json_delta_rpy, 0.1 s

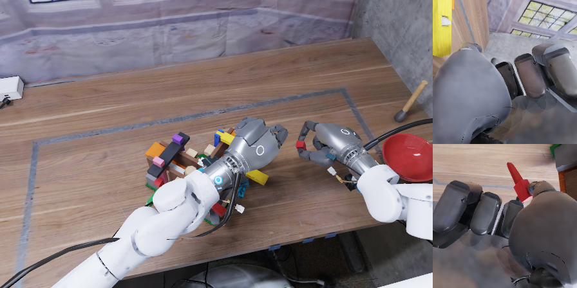R 481 -228 158, 42 34 -84, -86 46 -24, 15, tips -29 -145 245, -28 -170 248, -8 -135 151, 11 -139 143, 32 -146 135. L 484 -125 232, 77 -32 -56, 13 -77 62, 25, tips -21 150 239, -20 182 240, 0 141 147, 18 144 139, 35 150 128. Camera 48 86 883, 55 -12 -83, -21 -98 0

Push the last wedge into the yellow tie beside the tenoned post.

{"right": {"position": {"x": -7.3, "y": 4.3, "z": 0.3}, "rotation": {"roll": 2.6, "pitch": 0.2, "yaw": -2.7}, "grip": 0.00}, "left": {"grip": 0.25}}
